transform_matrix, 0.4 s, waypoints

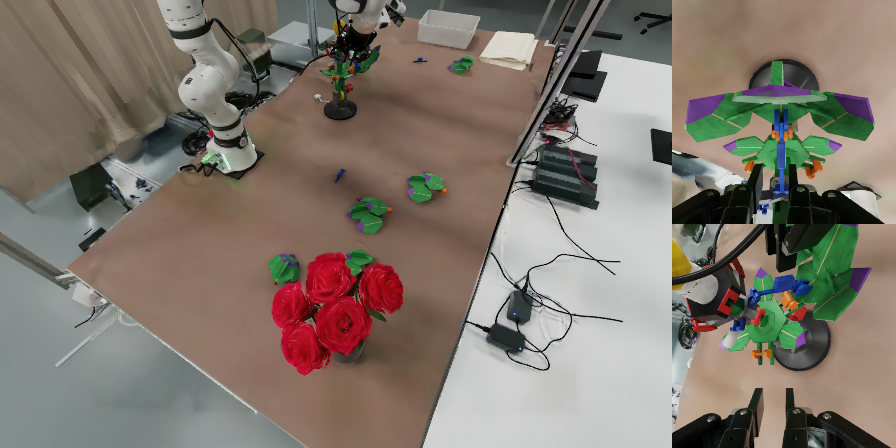R 283 -106 299, -43 25 -87, 90 20 -38, 23. L 249 47 280, -36 -32 -87, 65 -76 1, 24. Camera 859 -1159 866, -32 51 -80, 86 50 -3
right matrix: -0.079 0.901 -0.427 0.283 0.947 0.202 0.250 -0.106 0.311 -0.384 -0.869 0.299; gripper: 0.023
left matrix: 0.669 0.649 -0.362 0.249 0.563 -0.761 -0.323 0.047 -0.485 0.012 -0.875 0.280; gripper: 0.024

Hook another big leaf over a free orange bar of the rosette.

right matrix: 0.288 0.920 -0.266 0.374 0.947 -0.233 0.222 -0.137 0.143 -0.316 -0.938 0.249
left matrix: 0.670 0.648 -0.362 0.249 0.562 -0.761 -0.323 0.047 -0.485 0.013 -0.875 0.280
